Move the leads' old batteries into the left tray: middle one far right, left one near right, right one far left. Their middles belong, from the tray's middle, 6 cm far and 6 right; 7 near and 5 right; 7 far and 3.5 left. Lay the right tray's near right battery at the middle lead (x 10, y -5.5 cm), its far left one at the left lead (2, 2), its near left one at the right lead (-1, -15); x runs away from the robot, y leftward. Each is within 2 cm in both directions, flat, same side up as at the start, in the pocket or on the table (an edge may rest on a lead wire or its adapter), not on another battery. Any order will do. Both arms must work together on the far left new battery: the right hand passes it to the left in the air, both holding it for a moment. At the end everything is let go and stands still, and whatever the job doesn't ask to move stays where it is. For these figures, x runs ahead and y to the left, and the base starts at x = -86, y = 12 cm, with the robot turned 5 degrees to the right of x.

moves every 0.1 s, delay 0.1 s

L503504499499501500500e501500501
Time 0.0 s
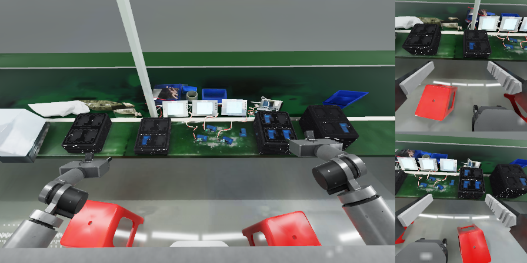C551 R603663370499565576600498503078e613633251 L391684357498565576600499503077e389635236 E500552

R502499501 L513513498497504501500e503500503
R502499501 L525526496494507502500e506501507
R503499501 L536537492491511503500e509500511
R503499501 L544544487489514503500e511500514
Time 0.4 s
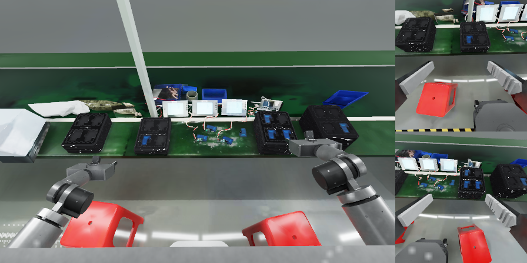C551 R603663370499565576600498503078e613633251 L397693356502571571600502496077e390635239 E500552

R502499501 L551549482487516504500e513499517
R501500500 L555552477486519505500e515498520
L555551471486521505500e516497521
L552548466486522506500e517496522
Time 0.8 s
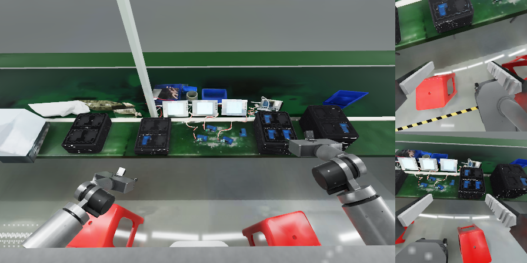C551 R603663370499565576600498503078e613633251 L418715346512585552595505470077e396635247 E500552

L547545462486523507500e517495522
L540539460487523507500e517494522
L531534460488522507500e516493520
L522528462489521507500e516493519
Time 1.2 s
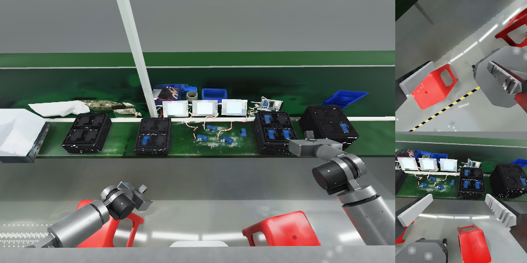C551 R603663370499565576600498503078e613633251 L435735329516595527579504439077e402633256 E500552

L514522467491519507500e514493517
L508517471492517506500e512493515
L505512477494514505500e511494512
L503507484496510504500e508495508
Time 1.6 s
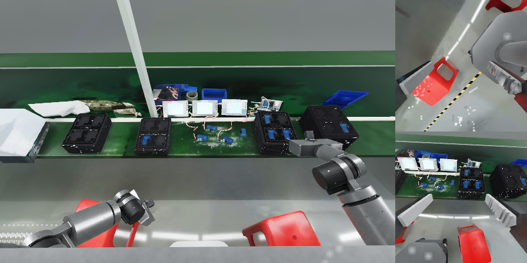C551 R603663370499565576600498503078e613633251 L439744315511599509559501420077e407630263 E500552

L502503492498506502500e505497505
L503501498e502499502
L503500500
L503499500
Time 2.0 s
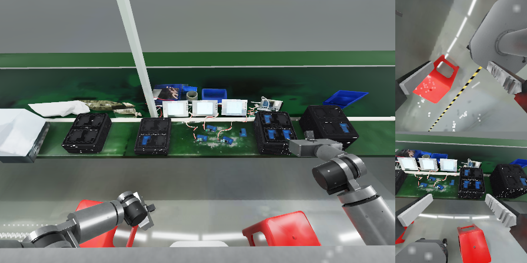C551 R603663370499565576600498503078e613633251 L439746311508600505554500416077e409629265 E500552

L504499500
L504500500
L503500501
hold
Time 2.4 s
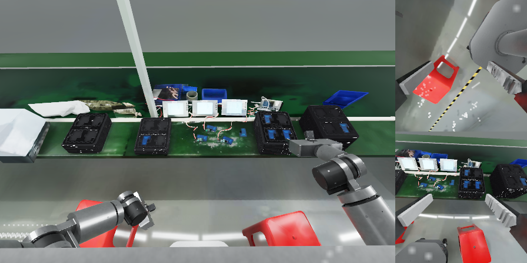C551 R603663370499565576600498503078e613633251 L439746311508600505554500416077e409629266 E500552

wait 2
B504502496
B509504491
B513506487
B517507485
B518508484
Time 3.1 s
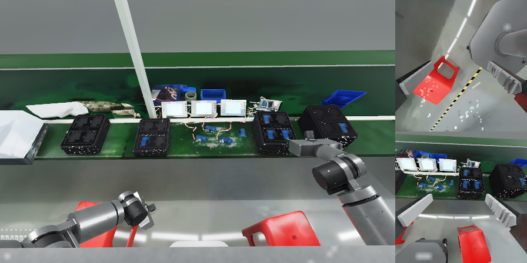C551 R603663370500565576600498502078e613633251 L440746312508600505553500415077e409629266 E500552

B518508484
B518508484
B518509484
B518509484
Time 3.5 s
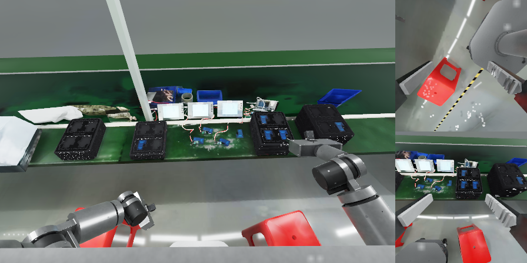C552 R604665372500565576600498502078e613635253 L440748314508600505553500415077e410631269 E500552

B518509483
B518509483
B518508483
B518508483
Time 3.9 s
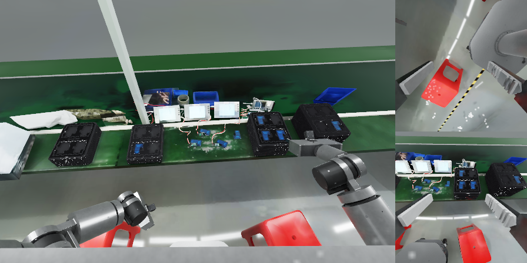C551 R608662371500565576600498501078e616631252 L444744314508600505552500415077e413627269 E500552

B518508484
B518509484
B518509484
B518509484
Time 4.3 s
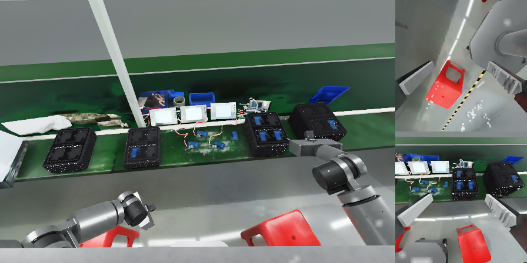C551 R606660370502565576600498500078e612630251 L441743316508600505551500414077e409626271 E500552

B518509483
B518509483
B518508483
B518508483
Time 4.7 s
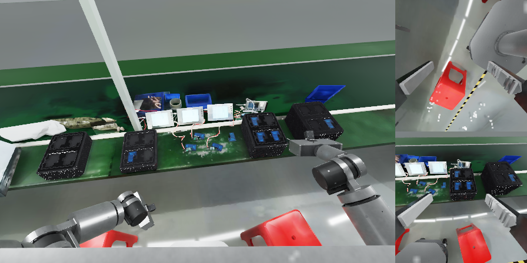C552 R605665371500565576600498502078e615635253 L442748313508600505553500415077e411631268 E500552

B518508484
B518509484
B518509484
B518509483
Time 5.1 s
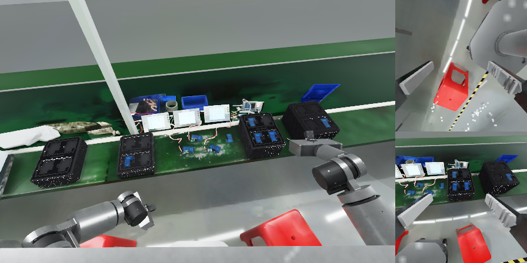C551 R606666367500565576600498502078e615636248 L442749310508600505552500415077e411632264 E500552

B518509483
B517509483
B517508483
B517508483
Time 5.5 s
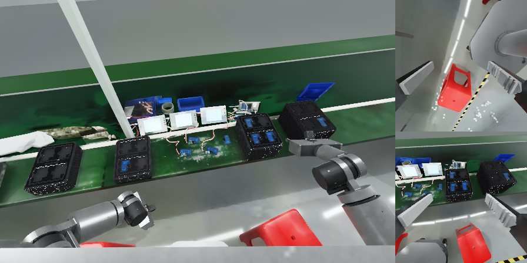C552 R601668364500565576600498501078e609637246 L437750308508600505552500415077e406633262 E500552

B518508484
B518509483
B518509484
B518509483
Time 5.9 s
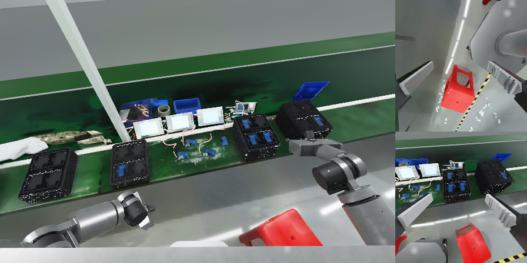C552 R603664369500565576600498502078e612634250 L439747312508600505553500415077e408630266 E500552

B518509483
B518509483
B518508483
B517508484
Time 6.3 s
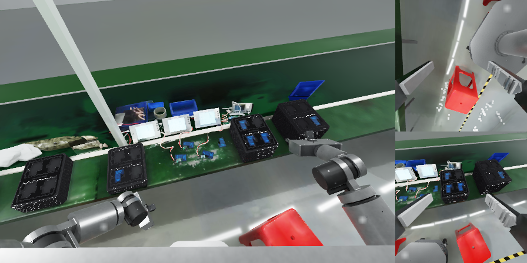C552 R605663367501565576600498501078e612633248 L440746311508600505552500415077e409629266 E500552

B517508484
B517509483
B518509483
B518509483
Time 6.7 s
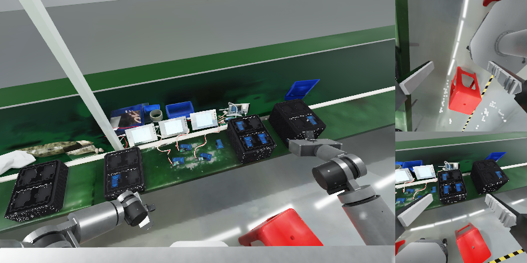C551 R600664371499565576600498503078e610633252 L436746312508600506553500415077e406629266 E500552

B518509483
B518509484
B517509484
B517508483
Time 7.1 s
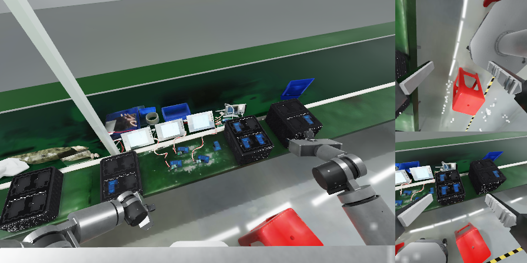C551 R606663367501565576600498501078e613632248 L441745311508600505552500414077e410628266 E500552

B517508483
B518508483
B518508483
B518509484
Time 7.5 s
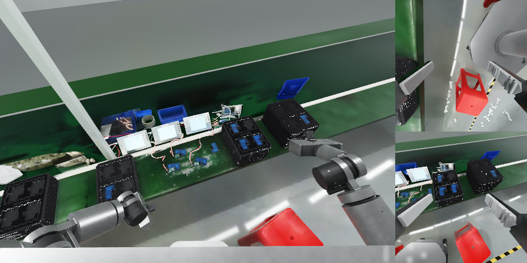C551 R600661371500565576600498502078e609630252 L436743314508600505552500415077e405626269 E500552

B518509483
B517509484
B517509483
B517509483
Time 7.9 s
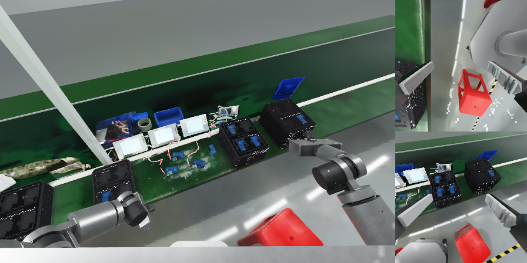C551 R608664368500565576600498502078e616634249 L444747311508600505552500415077e413630266 E500552

B517508483
B518508483
B518508483
B518508484
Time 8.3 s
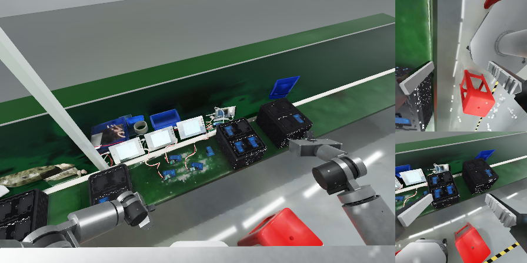C551 R604664369501565576600498501078e612634250 L440747313508600505552500415077e409630268 E500552

B518508484
B518508483
B518508483
B518508483
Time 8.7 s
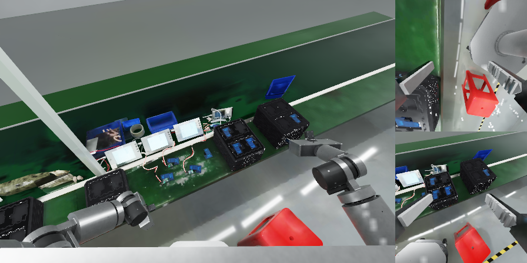C552 R603665367500565576600498502078e611634248 L439747310508600505552500415077e408630264 E500552

B518507483
B518507484
B518507484
B518506483
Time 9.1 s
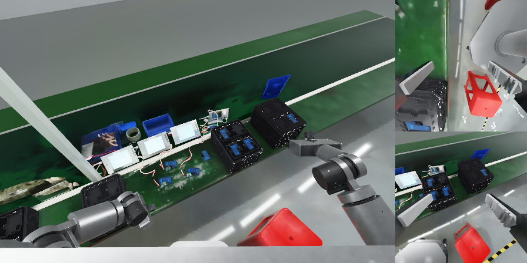C551 R604661370500565576600498501078e612630251 L440743313508600505552500415077e409626268 E500552

B518506483
B518506483
B519506483
B519506484
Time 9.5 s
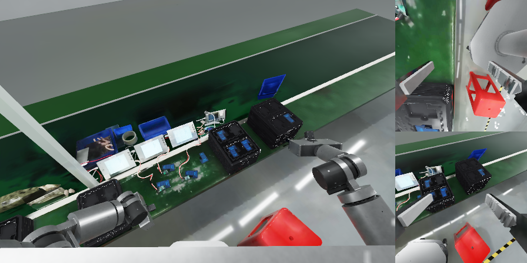C551 R604663369501565576600498501078e612633250 L439746314508600505552500414077e408629268 E500552

B519506484
B519506483
B519506483
B519506483
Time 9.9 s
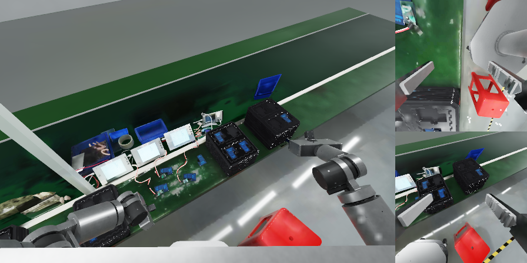C552 R604664367500565576600498502078e612633249 L440746310508600505552500415077e409629265 E500552

B519506483
B519506483
B519506484
B519506484
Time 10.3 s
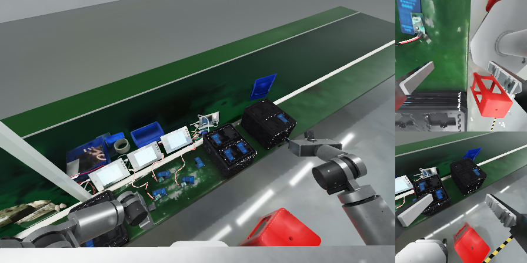C552 R603663367500565576600498502078e612633249 L439746310508600505553500415077e408629265 E500552

B519506484
B519506483
B519506483
B518506483
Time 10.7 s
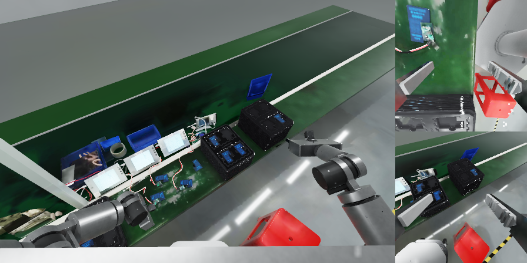C552 R601663368500565576600498501078e609633249 L436746311508600505552500415077e405629266 E500552

B518506483
B518506484
B519506484
B519506484
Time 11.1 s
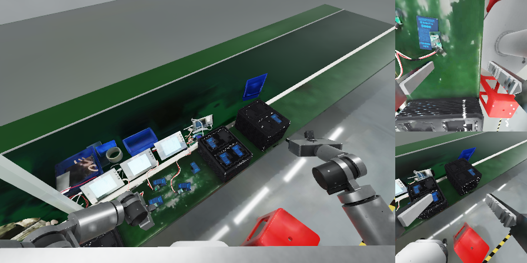C551 R603660370501565576600498500078e610630251 L438743314508600505552500414077e407626269 E500552

B519506483
B519506483
B519506483
B519506483
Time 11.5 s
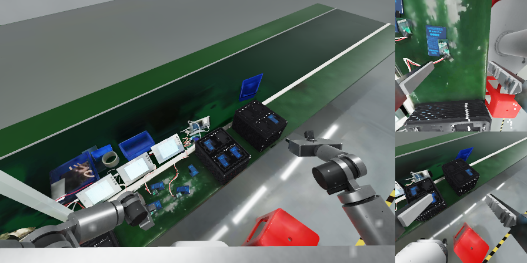C550 R602658376500565576600498502078e612628257 L439741318508600506553500415077e408624272 E500552

B519506484
B519506484
B519506484
B519506483
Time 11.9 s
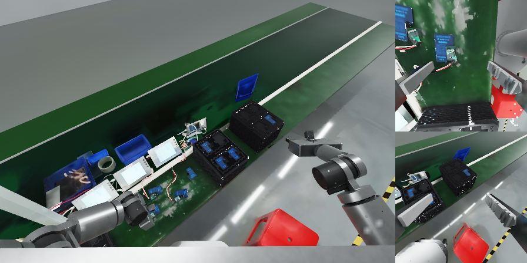C551 R604658370500565576600498502078e613628251 L440741313508600505552500415077e410624268 E500552

B519506483
B519506483
B519506483
B519506484
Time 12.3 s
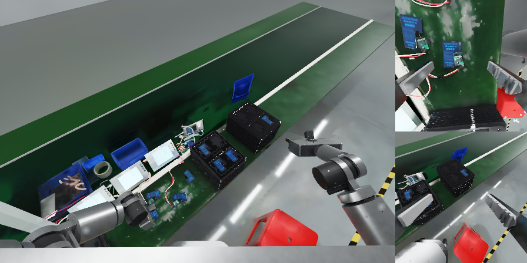C551 R605663372501565576600498501078e613632253 L441745317508600505552500414077e409629272 E500552

B514504488
B510502492
B506501496
hold
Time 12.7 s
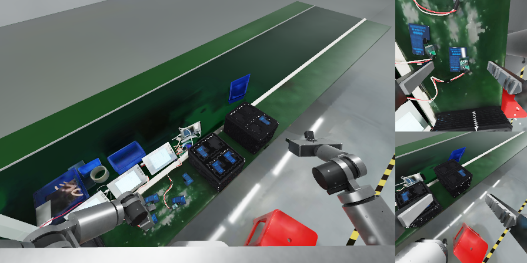C551 R605666370499565576600498503078e615636252 L442749312508600506553500415077e411632266 E500552

hold
hold
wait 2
R501504497498500500489 L500506500500500500488
R501509494495500500489 L500512501500500500488
